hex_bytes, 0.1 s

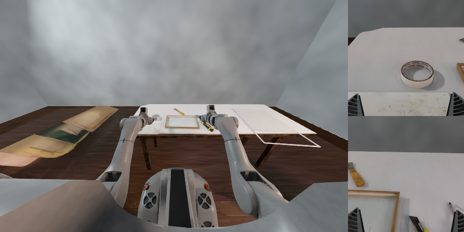R 259 437 752, 0 43 90, 100 0 0, 119. L -219 463 747, -2 47 88, 100 0 2, 119. Base. Camera 547, 0 50 86, 100 0 0

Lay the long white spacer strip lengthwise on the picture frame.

80080080080080080002A800800800800800800021841800800
